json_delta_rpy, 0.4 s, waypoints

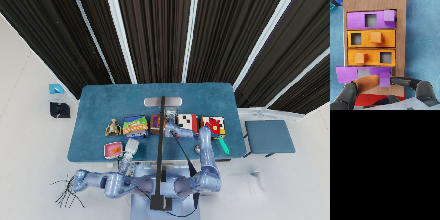R 501 -33 148, -11 25 -96, 99 -7 -13, 14, tips 4 103 106, -8 118 132, -13 79 74, -29 84 66, -47 88 59. L 279 217 80, 8 -3 -100, 94 -34 8, 24, tips -2 102 112, 15 127 134, 23 76 91, 36 81 75, 55 88 71. Camera -86 -26 1383, 46 1 -89, -1 -100 -2

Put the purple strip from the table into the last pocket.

{"right": {"position": {"x": 2.0, "y": 0.0, "z": -8.0}, "rotation": {"roll": 0.2, "pitch": 1.8, "yaw": 0.4}, "grip": 0.00, "thumb": {"thumb_x": 0.0, "thumb_y": 0.0, "thumb_z": 0.1}, "index": {"index_x": 0.0, "index_y": -0.2, "index_z": -0.1}}, "left": {"position": {"x": -0.1, "y": 0.4, "z": -0.5}, "grip": 0.29, "thumb": {"thumb_x": -0.2, "thumb_y": 0.5, "thumb_z": -0.9}, "index": {"index_x": 0.0, "index_y": -0.9, "index_z": -0.2}}}
